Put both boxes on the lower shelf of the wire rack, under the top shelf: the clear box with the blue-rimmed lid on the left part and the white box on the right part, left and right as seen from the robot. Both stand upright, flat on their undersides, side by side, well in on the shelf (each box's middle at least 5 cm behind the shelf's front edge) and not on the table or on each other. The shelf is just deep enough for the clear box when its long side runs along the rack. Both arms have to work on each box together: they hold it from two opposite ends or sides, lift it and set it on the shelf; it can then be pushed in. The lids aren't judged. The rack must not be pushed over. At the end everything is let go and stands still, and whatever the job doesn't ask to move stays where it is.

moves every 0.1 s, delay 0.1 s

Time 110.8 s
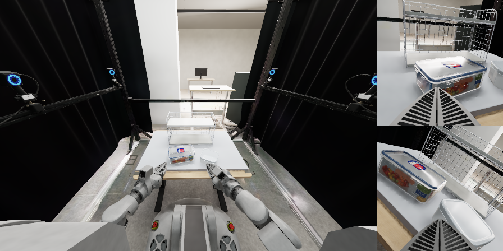C529 R528639368468536588567443548000e577596211 L466637369532525591595495468000e428592209 E500530

R482512520507490469500 L501514507500497497500
R484512522507490469500 L502513508500497497500
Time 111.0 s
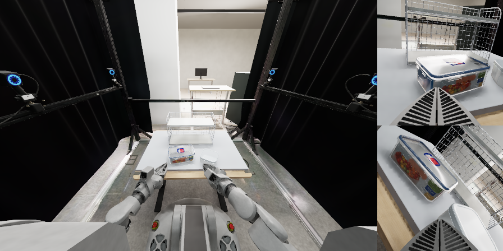C529 R525641370469539587553431549000e579598215 L466639370531524592595493470000e429593210 E500530

R487511526508490469500 L502513508500497497500
R488511529508490469500 L502513508500497497500
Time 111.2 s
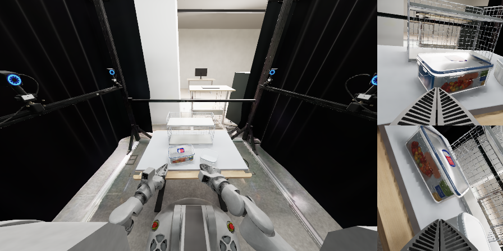C529 R521645373471542586533420550000e581599222 L466642372530524592595491472000e430594212 E500530

R493508528506491473500 L501511507
R496504527505493478500 L501509506500498498500
